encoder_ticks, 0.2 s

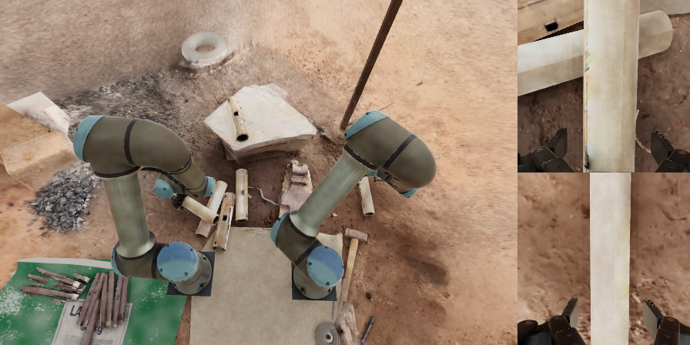R joints 44 -48 107 -150 -91 -45, 499 -558 87, 0 0 -100, 1 100 0, 69. L joints 85 -61 138 -155 -93 -60, 340 323 83, -22 -3 -98, -82 55 17, 87. Camera -175 -24 1287, 50 1 -87, 3 -100 1
2546,1499,3270,342,1018,1533,69,3020,1354,3620,280,989,1361,87

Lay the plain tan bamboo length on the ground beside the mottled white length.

2547,1491,3271,348,1018,1534,88,3018,1372,3624,261,987,1360,84
